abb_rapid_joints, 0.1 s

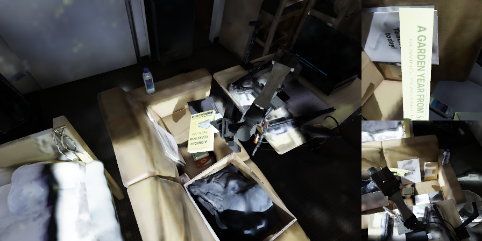R joints 25 118 70 -12 52 -49, 429 31 65, 61 -59 -53, 53 -19 82, 26. Camera 853 442 877, -29 -51 -81, -87 49 0
MoveAbsJ [25.2,117.9,69.6,-12.0,52.1,-49.1], vmax, fine, tool0;
g_MoveTo 25.8;

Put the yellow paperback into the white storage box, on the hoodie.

MoveAbsJ [28.7,116.7,73.3,-13.7,52.7,-47.7], vmax, fine, tool0;
g_MoveTo 0.0;
